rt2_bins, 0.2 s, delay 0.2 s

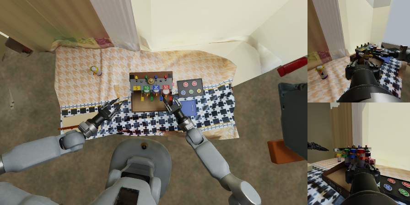R 531 -78 103, 74 68 -3, 68 -74 -1, 38. L 435 158 170, 78 -52 -34, -56 -83 0, 31. Camera 364 -40 1082, 10 2 -99, 18 -98 0

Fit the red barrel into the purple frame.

0 131 129 128 128 128 128 254 128 128 128 128 128 128 181
